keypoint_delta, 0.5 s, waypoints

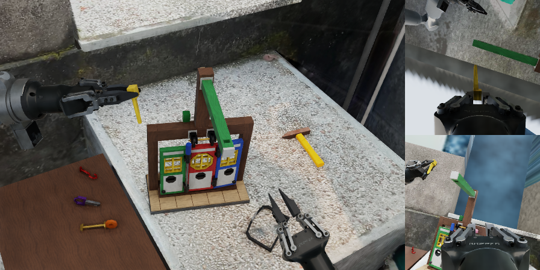R 184 639 507, -46 -27 85, 88 -24 40, 20. L -85 460 571, 96 -24 -11, 16 22 96, 15. Camera 869, 5 69 72, 100 -7 0

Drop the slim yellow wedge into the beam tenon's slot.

R500500500496501498504499501 L608448606497546544514561572
